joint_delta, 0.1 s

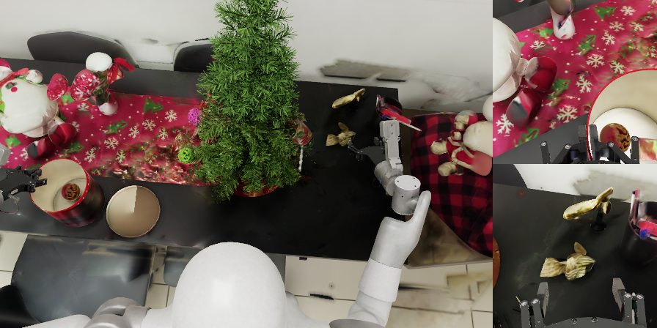R joints 14 18 14 -95 -10 53 44, 572 -318 160, 79 23 -57, 28 -96 0, 71. L joints 61 75 -51 -74 -55 14 -52, 377 590 189, 71 -28 -65, -37 -93 0, 4. Camera 20 -4 1299, 37 2 -93, 10 -100 2

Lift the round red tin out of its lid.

L497515516534487485494496
